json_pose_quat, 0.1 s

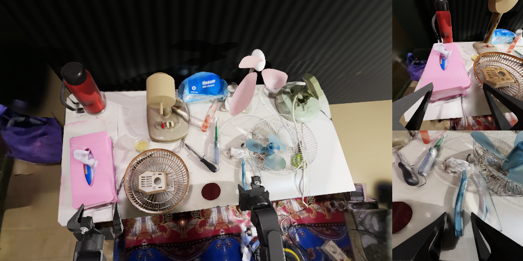R 490 -273 13, 71 7 -70, 9 -100 -2, 47. L 443 227 127, 93 -2 -37, -3 -100 -2, 99. Camera 363 -2 967, 35 -10 -93, -8 -99 8
{"right": {"position": [0.490, -0.273, 0.013], "rotation": [0.024, -0.922, -0.037, -0.384], "gripper": 0.047}, "left": {"position": [0.443, 0.227, 0.127], "rotation": [0.001, -0.826, 0.016, -0.563], "gripper": 0.099}}

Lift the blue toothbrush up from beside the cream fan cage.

{"right": {"position": [0.491, -0.273, 0.012], "rotation": [0.023, -0.922, -0.038, -0.385], "gripper": 0.048}}
